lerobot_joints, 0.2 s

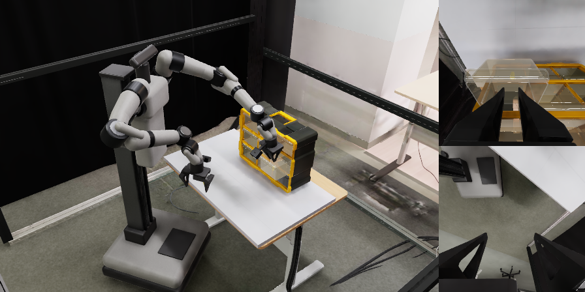R joints -55 74 -75 -140 -7 59 -59, 303 -198 204, -1 -4 -100, 100 -4 -1, 89. L joints -62 25 -64 -73 -31 5 -77, 557 117 200, 11 16 -98, -81 58 0, 25. Camera 831 -1395 1307, -28 78 -56, 94 34 0
{"right_j1.pos": -55.1, "right_j2.pos": 73.7, "right_j3.pos": -75.3, "right_j4.pos": -140.3, "right_j5.pos": -6.8, "right_j6.pos": 59.0, "right_j7.pos": -58.6, "right_grip.pos": 99, "left_j1.pos": -62.2, "left_j2.pos": 25.1, "left_j3.pos": -63.9, "left_j4.pos": -73.2, "left_j5.pos": -31.3, "left_j6.pos": 5.1, "left_j7.pos": -76.9, "left_grip.pos": 28}

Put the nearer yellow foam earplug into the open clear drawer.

{"right_j1.pos": -55.1, "right_j2.pos": 73.7, "right_j3.pos": -75.3, "right_j4.pos": -140.3, "right_j5.pos": -6.8, "right_j6.pos": 59.0, "right_j7.pos": -58.6, "right_grip.pos": 99, "left_j1.pos": -64.1, "left_j2.pos": 26.3, "left_j3.pos": -64.6, "left_j4.pos": -75.8, "left_j5.pos": -30.1, "left_j6.pos": 6.9, "left_j7.pos": -78.5, "left_grip.pos": 29}
